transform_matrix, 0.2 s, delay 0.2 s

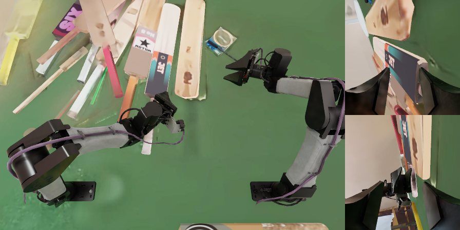R 481 -237 88, 36 92 -17, -16 -12 -98, 63. L 366 34 60, 69 -55 -47, -39 27 -88, 47. Camera 61 3 731, 33 0 -95, 0 -100 0
right matrix: 0.917 -0.162 0.364 0.481 -0.384 -0.120 0.915 -0.237 -0.105 -0.979 -0.172 0.088; gripper: 0.063
left matrix: -0.609 -0.393 0.689 0.366 -0.793 0.267 -0.548 0.034 0.031 -0.880 -0.474 0.060; gripper: 0.047

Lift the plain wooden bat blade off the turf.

right matrix: 0.930 -0.159 0.333 0.478 -0.351 -0.110 0.930 -0.232 -0.111 -0.981 -0.158 0.090; gripper: 0.062
left matrix: -0.626 -0.295 0.722 0.376 -0.780 0.255 -0.572 0.011 -0.015 -0.921 -0.390 0.078; gripper: 0.046
